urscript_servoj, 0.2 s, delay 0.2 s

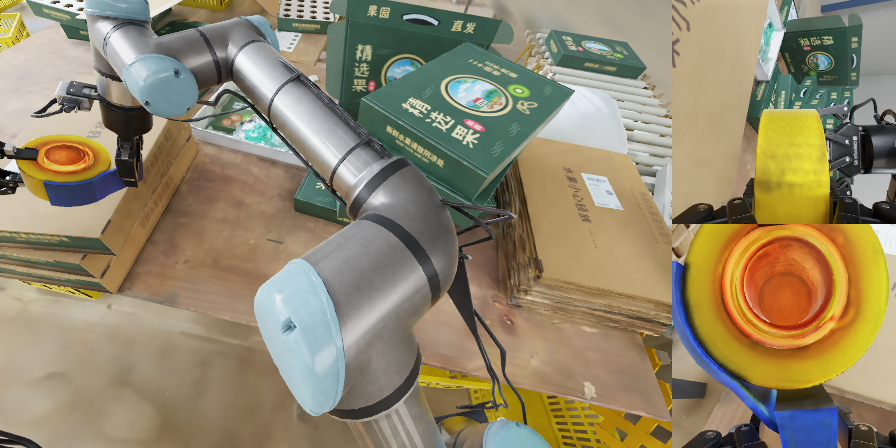R joints 121 -47 41 -91 -73 118, 580 298 287, -6 32 -95, 100 9 -3, 58. L joints 114 -69 82 -69 -155 -144, 553 433 337, 16 -93 -35, 6 -34 94, 53. Camera 77 3 767, 56 -16 -81, -16 -98 8
servoj([2.1182, -0.8171, 0.7148, -1.5831, -1.2657, 2.0561]) # right
rq_move(86) # right
servoj([1.9882, -1.1986, 1.4236, -1.2087, -2.7069, -2.5061]) # left
rq_move(99) # left

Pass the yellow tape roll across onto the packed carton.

servoj([2.1048, -0.8293, 0.6733, -1.5263, -1.2644, 2.0422]) # right
rq_move(87) # right
servoj([1.9934, -1.1851, 1.4055, -1.1935, -2.7047, -2.4948]) # left
rq_move(215) # left
